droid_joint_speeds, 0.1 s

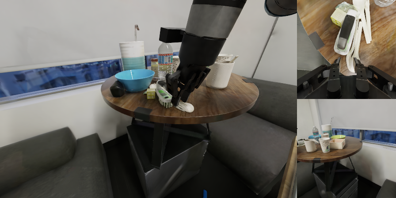R joints -162 -74 129 -159 -96 21, 436 259 39, 26 -2 -97, -6 -100 0, 30. Camera 276 481 178, 73 -50 -47, -59 -81 -5

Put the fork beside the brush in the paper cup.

[-0.01, -0.02, 0.01, 0.02, 0.00, -0.01, 1.00]
